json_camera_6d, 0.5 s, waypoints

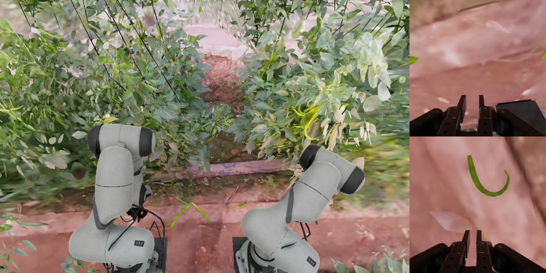R 542 478 1424, 3 64 76, 47 -68 56, 13. L -376 457 1320, -10 83 55, 98 19 -10, 23. Camera 1509, 2 -54 -84
{"right": {"position": [0.542, 0.478, 1.424], "rotation": [-0.880, -0.347, 0.323, 0.474, -0.681, 0.558], "gripper": 0.013}, "left": {"position": [-0.376, 0.457, 1.320], "rotation": [0.182, -0.529, 0.829, 0.978, 0.187, -0.095], "gripper": 0.023}}

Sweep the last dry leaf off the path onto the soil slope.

{"right": {"position": [0.569, 0.535, 1.395], "rotation": [-0.943, -0.248, 0.223, 0.330, -0.783, 0.527], "gripper": 0.013}, "left": {"position": [-0.376, 0.457, 1.320], "rotation": [0.183, -0.529, 0.829, 0.977, 0.188, -0.096], "gripper": 0.022}}
